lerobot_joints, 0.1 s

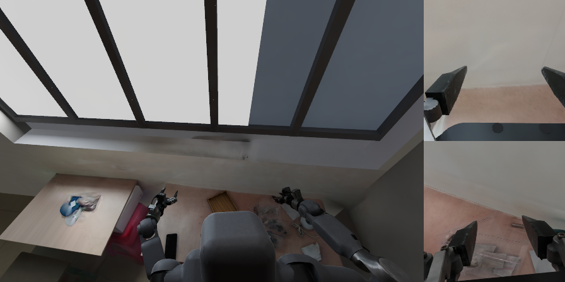R joints -80 14 27 104 68 -27 -3, 500 -384 165, 66 24 -72, 34 -94 0, 58. L joints 69 -79 -56 -106 -3 22 41, 541 336 224, 93 -26 -27, -27 -96 0, 88. Camera -78 39 1299, 71 1 -71, -3 -100 -3
{"right_j1.pos": -79.6, "right_j2.pos": 14.2, "right_j3.pos": 26.7, "right_j4.pos": 104.0, "right_j5.pos": 67.9, "right_j6.pos": -26.6, "right_j7.pos": -2.9, "right_grip.pos": 66, "left_j1.pos": 68.7, "left_j2.pos": -79.4, "left_j3.pos": -55.8, "left_j4.pos": -105.9, "left_j5.pos": -2.9, "left_j6.pos": 21.8, "left_j7.pos": 41.4, "left_grip.pos": 100}

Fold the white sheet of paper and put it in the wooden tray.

{"right_j1.pos": -79.6, "right_j2.pos": 10.8, "right_j3.pos": 23.7, "right_j4.pos": 100.9, "right_j5.pos": 68.1, "right_j6.pos": -25.9, "right_j7.pos": -6.1, "right_grip.pos": 58, "left_j1.pos": 68.7, "left_j2.pos": -79.4, "left_j3.pos": -55.8, "left_j4.pos": -105.9, "left_j5.pos": -2.9, "left_j6.pos": 21.8, "left_j7.pos": 41.4, "left_grip.pos": 100}
